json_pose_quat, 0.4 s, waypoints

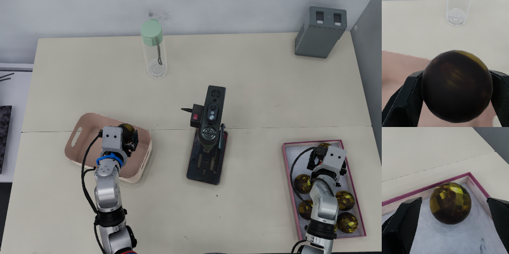R 398 -353 79, 79 -36 -50, -37 -93 9, 68. L 427 248 143, 89 -12 -45, -10 -99 7, 56. Camera 55 58 1079, 39 0 -92, 3 -100 1
{"right": {"position": [0.398, -0.353, 0.079], "rotation": [0.130, 0.855, -0.142, 0.481], "gripper": 0.068}, "left": {"position": [0.427, 0.248, 0.143], "rotation": [0.057, 0.851, -0.026, 0.522], "gripper": 0.056}}

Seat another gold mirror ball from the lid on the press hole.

{"left": {"position": [0.425, 0.251, 0.086], "rotation": [0.042, 0.907, -0.071, 0.412], "gripper": 0.049}}
